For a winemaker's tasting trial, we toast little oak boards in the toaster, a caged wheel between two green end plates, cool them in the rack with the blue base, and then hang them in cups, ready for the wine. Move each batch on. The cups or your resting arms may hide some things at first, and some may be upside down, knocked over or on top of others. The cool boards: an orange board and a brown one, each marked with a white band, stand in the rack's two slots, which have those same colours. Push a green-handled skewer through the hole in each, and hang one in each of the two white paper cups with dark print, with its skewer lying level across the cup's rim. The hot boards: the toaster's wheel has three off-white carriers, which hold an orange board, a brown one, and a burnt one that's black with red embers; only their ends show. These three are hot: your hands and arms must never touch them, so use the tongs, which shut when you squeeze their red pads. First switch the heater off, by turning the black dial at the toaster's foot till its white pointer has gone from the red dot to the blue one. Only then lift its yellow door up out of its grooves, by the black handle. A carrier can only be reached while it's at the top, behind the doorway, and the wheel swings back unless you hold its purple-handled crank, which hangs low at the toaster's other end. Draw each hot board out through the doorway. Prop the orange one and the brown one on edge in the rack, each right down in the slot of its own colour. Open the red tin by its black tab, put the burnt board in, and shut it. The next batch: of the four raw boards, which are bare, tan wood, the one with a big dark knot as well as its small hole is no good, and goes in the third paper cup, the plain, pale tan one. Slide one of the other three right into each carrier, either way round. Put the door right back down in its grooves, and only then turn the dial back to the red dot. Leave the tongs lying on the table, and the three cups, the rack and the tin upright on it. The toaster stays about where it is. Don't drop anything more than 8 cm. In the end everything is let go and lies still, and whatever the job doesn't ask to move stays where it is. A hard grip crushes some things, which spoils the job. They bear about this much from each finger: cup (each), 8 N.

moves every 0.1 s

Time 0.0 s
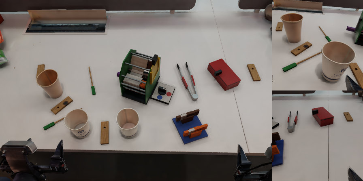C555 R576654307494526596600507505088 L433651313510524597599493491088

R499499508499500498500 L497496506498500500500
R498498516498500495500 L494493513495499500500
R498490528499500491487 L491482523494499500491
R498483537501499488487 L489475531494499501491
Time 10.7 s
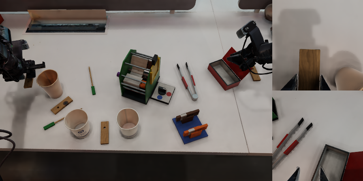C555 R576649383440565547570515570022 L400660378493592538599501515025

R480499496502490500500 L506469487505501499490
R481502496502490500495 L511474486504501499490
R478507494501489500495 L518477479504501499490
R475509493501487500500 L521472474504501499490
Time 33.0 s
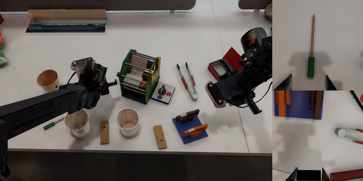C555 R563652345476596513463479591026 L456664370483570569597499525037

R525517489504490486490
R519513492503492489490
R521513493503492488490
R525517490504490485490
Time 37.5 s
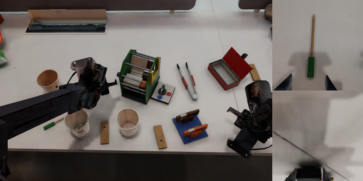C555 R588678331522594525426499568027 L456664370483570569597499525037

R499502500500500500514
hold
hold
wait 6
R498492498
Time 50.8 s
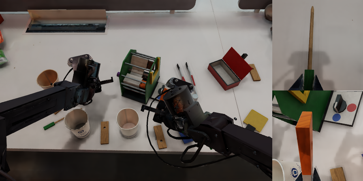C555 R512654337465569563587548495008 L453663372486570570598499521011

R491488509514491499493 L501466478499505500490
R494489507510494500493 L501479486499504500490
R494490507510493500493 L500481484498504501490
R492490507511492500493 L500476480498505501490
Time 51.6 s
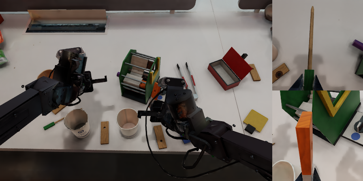C555 R507651340454556569587545521008 L453643360494570571600499510011

R491492508512491499493 L503471472499508501490
R491491508513491499493 L505476469499509501490
R491490508513490500493 L507483465499511501490
R490489509514490500493 L508485463499512501490
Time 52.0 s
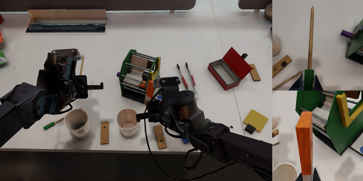C555 R504650342447548570584540537008 L455634348502570571600499498011

R490489508514490500493 L509490462499512500490
R490490508514490499493 L511495462499513500490
R491490508514490499493 L512499461498513501490
R491490507514490499493 L512500461499513501490
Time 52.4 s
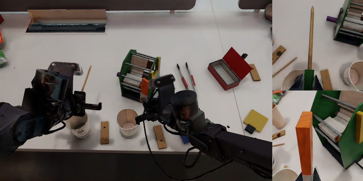C555 R501649344440541569580533551008 L458631336512570570599499484011

R491489507514490500493 L511501461499513501490
R491489507514491500493 L511502462499513501490
R489488508516489500493 L514502467499515501490
R488488508517487499493 L517502471499517500490
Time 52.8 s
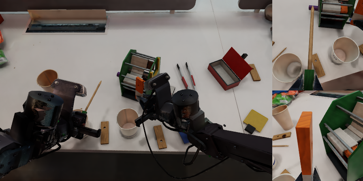C555 R498648346431531565572522566008 L463631321526570567594499465011

R491488506513491500493 L512502482499512500490
R490486506514491500493 L509501491499509501490
R489486508517488500493 L510501496499508501490
R489487508517488500493 L514501500499510500490
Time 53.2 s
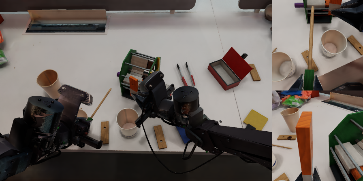C555 R494647348422524559562511578008 L467632317533571562588500453011

R492487506514491500493 L516499503500510500490
R493487505512493500493 L516497505501509500490
R496489504508496501493 L510496504501505499490
R499492503505498501493 L507496505501503499490
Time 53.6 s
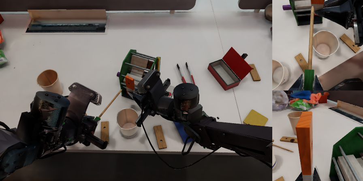C555 R492646349418519554556503583008 L471632318538572559584500446011

R500492503503499501493 L506496506
R500493503503500501493 L506496507
R500493503503500501493 L505496505
R500494503503500501493 L505496505
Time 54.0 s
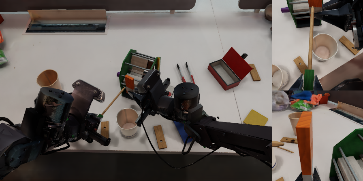C555 R492645349418518554555502583008 L473632320538571558584500445011

R500495503 L505496506
R500497502 L505497506
L504497504
L503496502
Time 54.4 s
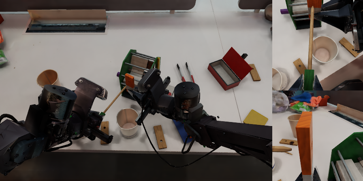C555 R492644350418517554555501583008 L474632322538572558584500445011

L502496501
L501497501
L501497501
L502497501
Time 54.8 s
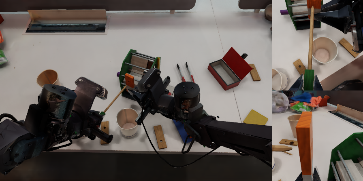C555 R492644350418517554555501583008 L474632322539571559583500445011

L501497500
L501499500
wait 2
L501499501
L502498502
L503497503
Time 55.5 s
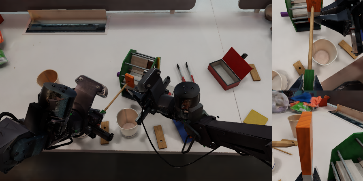C555 R492644350418517554555501583008 L474631322539571559583500445011

L503498502
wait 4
L499502500
L499503499
L499502499
L499502500
L499502500
L499502499
L499502499
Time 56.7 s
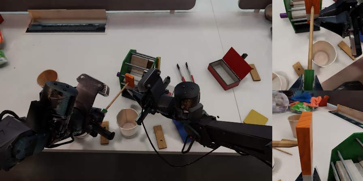C555 R492644350418517554555501583008 L475631323539571559583500444011

hold
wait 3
L500499502
L501498504
L503498505
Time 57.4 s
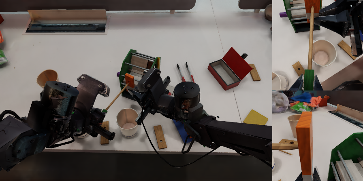C555 R492644350418517554555501583008 L475631323539571558583500444011

L504498506
L504498506
L504498506
L504498506
